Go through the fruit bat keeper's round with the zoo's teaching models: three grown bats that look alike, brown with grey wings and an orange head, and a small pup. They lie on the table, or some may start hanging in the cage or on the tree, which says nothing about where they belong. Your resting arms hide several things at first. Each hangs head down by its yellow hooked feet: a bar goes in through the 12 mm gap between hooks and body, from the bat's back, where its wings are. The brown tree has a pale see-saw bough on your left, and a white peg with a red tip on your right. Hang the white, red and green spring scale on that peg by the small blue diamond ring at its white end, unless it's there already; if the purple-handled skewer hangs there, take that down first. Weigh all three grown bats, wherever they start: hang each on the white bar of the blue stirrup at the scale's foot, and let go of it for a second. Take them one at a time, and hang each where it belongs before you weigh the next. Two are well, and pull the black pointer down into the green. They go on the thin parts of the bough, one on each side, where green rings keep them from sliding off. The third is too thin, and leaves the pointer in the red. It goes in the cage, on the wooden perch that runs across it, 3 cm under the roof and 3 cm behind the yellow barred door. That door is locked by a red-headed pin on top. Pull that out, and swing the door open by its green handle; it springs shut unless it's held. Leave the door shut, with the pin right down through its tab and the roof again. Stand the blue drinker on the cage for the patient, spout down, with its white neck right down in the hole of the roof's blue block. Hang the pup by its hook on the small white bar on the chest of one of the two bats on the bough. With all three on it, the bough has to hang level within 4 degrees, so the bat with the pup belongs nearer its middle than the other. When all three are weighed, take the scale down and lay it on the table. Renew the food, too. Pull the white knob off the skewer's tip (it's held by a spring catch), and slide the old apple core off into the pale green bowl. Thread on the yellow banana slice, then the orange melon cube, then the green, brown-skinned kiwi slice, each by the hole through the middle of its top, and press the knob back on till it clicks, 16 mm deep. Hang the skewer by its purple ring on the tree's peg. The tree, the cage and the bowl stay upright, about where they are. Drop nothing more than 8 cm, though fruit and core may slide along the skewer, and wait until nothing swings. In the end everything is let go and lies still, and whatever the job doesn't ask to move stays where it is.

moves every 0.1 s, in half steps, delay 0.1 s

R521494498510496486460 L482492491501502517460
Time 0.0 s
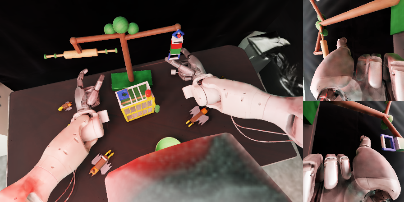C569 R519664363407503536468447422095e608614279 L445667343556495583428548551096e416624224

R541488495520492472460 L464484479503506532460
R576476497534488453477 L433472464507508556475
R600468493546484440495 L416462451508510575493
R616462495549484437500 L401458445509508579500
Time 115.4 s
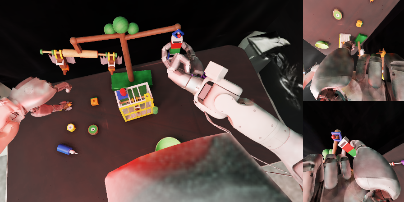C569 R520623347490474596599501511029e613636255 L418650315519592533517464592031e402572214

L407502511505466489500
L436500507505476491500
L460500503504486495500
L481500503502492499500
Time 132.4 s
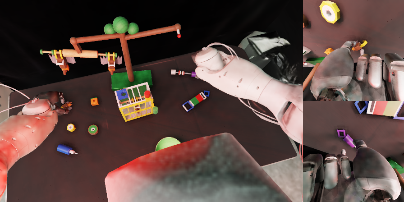C569 R555689364524597498489500401043e600612284 L401699322500600500446500584024e416595240

L502504501500502500467
L500502500500500500487
L501500498500500500487
L501500498500500500487
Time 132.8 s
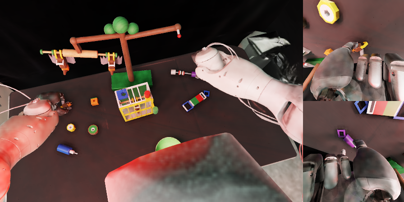C569 R555689364524597498489500401043e600612284 L401699323500600501446500584015e416595241

hold
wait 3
L500480500
L500458500
L501444504505488489490
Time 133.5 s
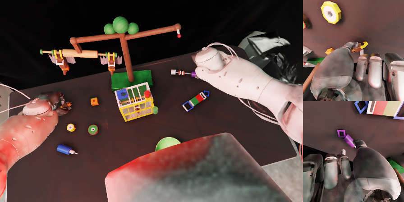C569 R555689364524597498489500401043e600612284 L402695322500600500447500585015e414593239

L505442504510474478490
L511448505516450457490
L517454507521434440490
L515458504520430435490
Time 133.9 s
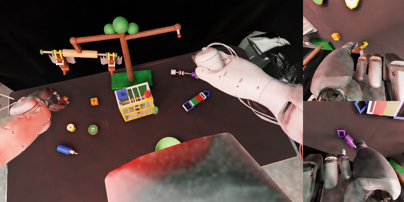C569 R555689364524597498489500401043e600612284 L404684323528594517422512562015e408589231

L516458502519430433490
L516458501516432430490
L515458500514434427490
L516456501511438424490
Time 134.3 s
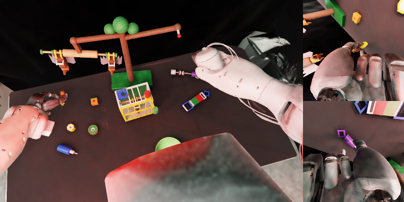C569 R555689364524597498489500401043e600612284 L409675324556566550418552522015e403592220

L517458499510440422490
L518454497508440421490
L516454494506444421490e490504462
L516452496503448418490e491502466
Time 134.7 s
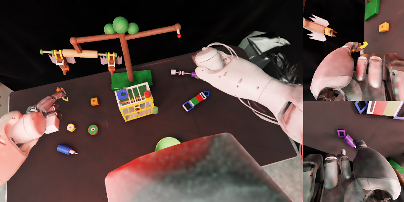C569 R555689364524597498489500401043e600612284 L413666323555527579460591497015e400595211

L518450495501448417490
L519448493499452416490
L517448490497456414490
L519446491495458413490
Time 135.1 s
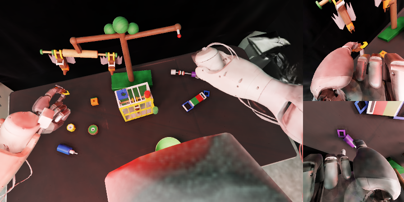C569 R555689364524597498489500401043e600612284 L418654322531499595527596492015e399596203

L519446491493462413490
L521444491494466411490
L521444491492470410490
L518448495491476421490
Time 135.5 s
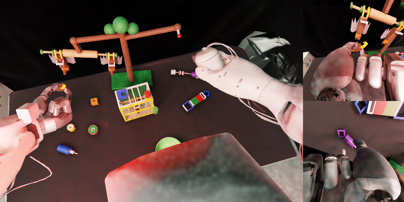C569 R555689364524597498489500401043e600612284 L423643320501494600583556503015e398595198

L518452497491482429490
L512464508494488448490
L507474519495492465490
L503488526497498482490
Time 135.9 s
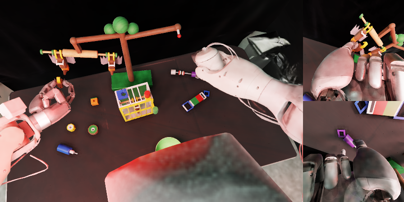C569 R555689364524597498489500401043e600612284 L425635321489502599598519510015e398595197

L498496530
L499498518
L503496505
hold
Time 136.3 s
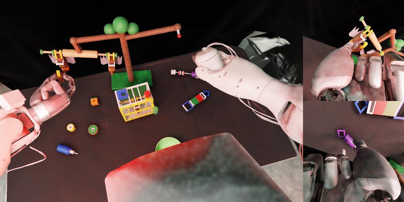C569 R555689364524597498489500401043e600612284 L425635325490502599598517510015e398596201

hold
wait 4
L498500516503502497490
L498500530506506493490
L500500529505504495490
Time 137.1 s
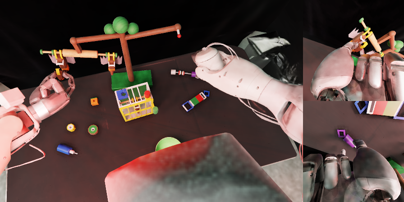C569 R555689364524597498489500401043e600612284 L425634329492500600599514508015e399597204

L500500523
L498500520
L498500520
L500504515
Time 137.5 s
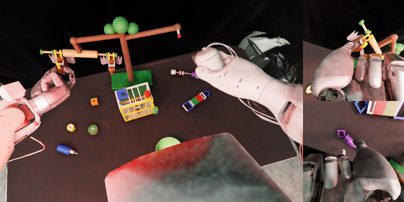C569 R555689364524597498489500401043e600612284 L424634333492499600599514508015e400598207

L500508508
L501516502500502494490
L504520501501502488490
L508520500503500482490e506526502
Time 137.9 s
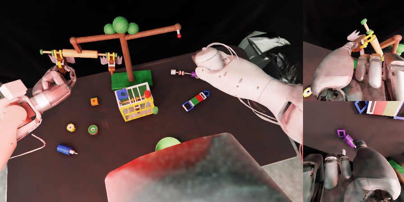C569 R555689364524597498489500401043e600612284 L424637334493499600599509507015e400600209

L510518501502500480490e508530502
L506512500499500487490
hold
hold
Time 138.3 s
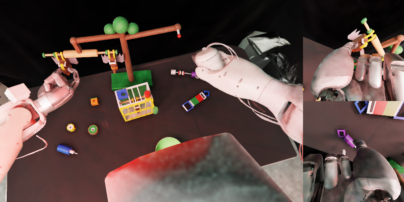C569 R555689364524597498489500401043e600612284 L426639334492499600600500508015e401604210

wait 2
L500500500500500500520
L500500500500500500520
L500500500500500500514
hold
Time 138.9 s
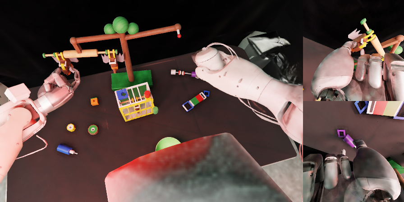C569 R555689364524597498489500401043e600612284 L426639334492499600600500508029e401604210

hold
hold
hold
L501500484
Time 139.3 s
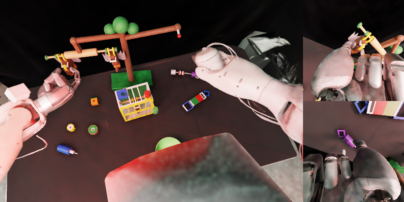C569 R555689364524597498489500401043e600612284 L426639334492499600600500508029e401603209

L502500470
L501502461
L502502455
L502502463
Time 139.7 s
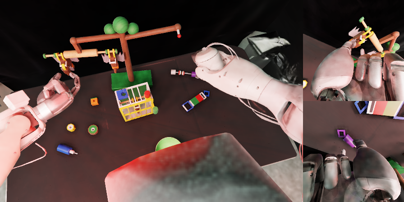C569 R555689364524597498489500401043e600612284 L427639326492499600600500508029e400602204

L501502473
L499502487
Le502508494
Le501510496
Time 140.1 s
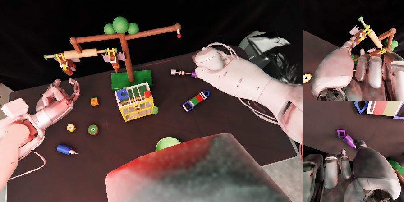C569 R555689364524597498489500401043e600612284 L427639323492499600600500508029e399601200

hold
hold
hold
hold
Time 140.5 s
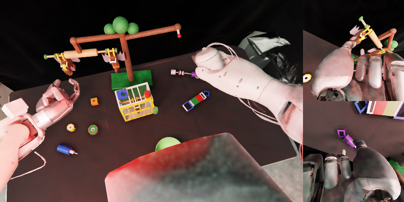C569 R555689364524597498489500401043e600612284 L427639323492499600600500508029e399602199

hold
L497506495505502520500
L494512490508506538500
L488522482514512562500
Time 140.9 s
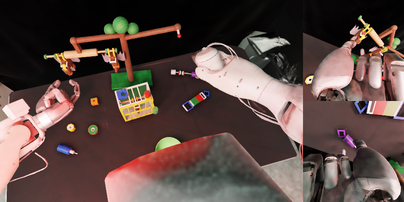C569 R555689364524597498489500401043e600612284 L426641322495495600599514506029e399601199

L484530477520518583500
L482532474522524590500
L482532474522528591500
L483532472522530591517
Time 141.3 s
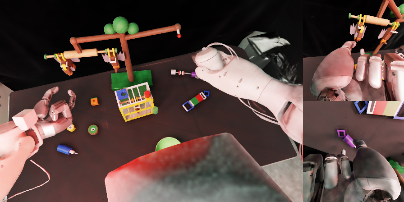C569 R555689364524597498489500401043e600612284 L423648317521484596568573497029e398599196

L483532472520534591517
L483532472521538589508
L483530470521540587500
L484532468520544585500
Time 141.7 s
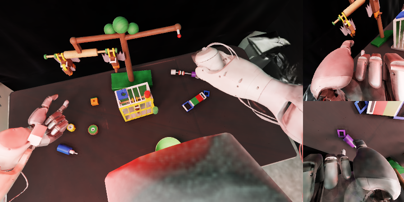C569 R555689364524597498489500401043e600612284 L419656309559500581496600503045e398597193

L486532469520546583500
L486532469519550580500
L486530469517552580500
L484530468517554578500
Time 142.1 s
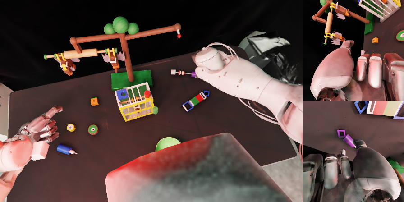C569 R555689364524597498489500401043e600612284 L416664303576534555444578529045e398595191

L486530467517556573500
L487530465515558571500
L485530465514560568500
L485530465513564566500
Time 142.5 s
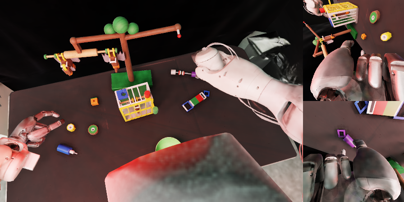C569 R555689364524597498489500401043e600612284 L412670295566570528434536566045e398594190

L486530463513568566500
L486532461511572563500
L485532458510574561500
L485532456509578557500
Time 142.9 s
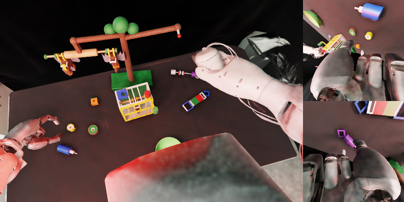C569 R555689364524597498489500401043e600612284 L410677287539592508465507593045e398594189

L483532456508580554500
L486530461506572543500
L489528466503562534500
L493524475502544523500
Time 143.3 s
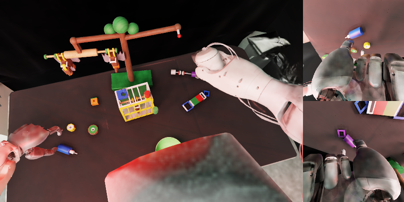C569 R555689364524597498489500401043e600612284 L406683278506600499519499598045e398593190

L496520486502528515500
L498510493500514506500
hold
hold
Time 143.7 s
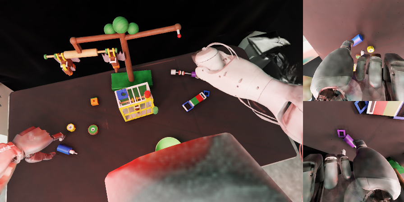C569 R555689364524597498489500401043e600612284 L406686276500600500531501595045e398594192

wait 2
L499522502
L498544501503500497500
L499548498
L499544498
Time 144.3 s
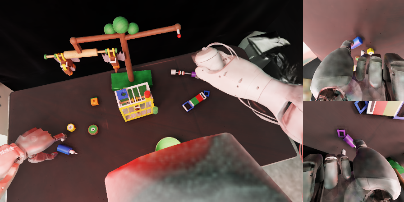C569 R555689364524597498489500401043e600612284 L405693277501600501531499595045e398596194

L501536498
L501528498
L500514500501500498460
L500504500501500498460
